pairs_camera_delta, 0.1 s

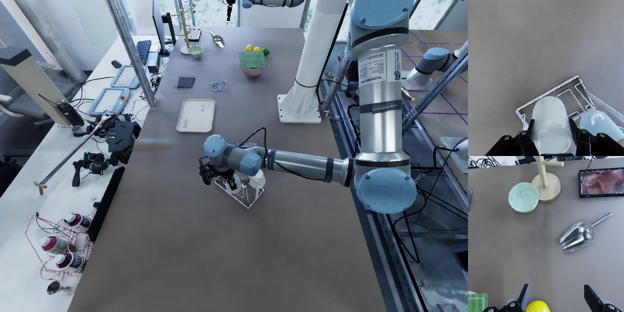R -43 -1095 1722, -15 63 76, 6 -76 64, 88. L -13 115 983, 16 49 86, -35 -78 52, 62. Camera 1004, -1 -58 -81

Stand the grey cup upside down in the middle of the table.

L: position x=-2 y=-3 z=-4 rotation rx=-1.1 ry=-0.9 rz=+0.8 grip=-40
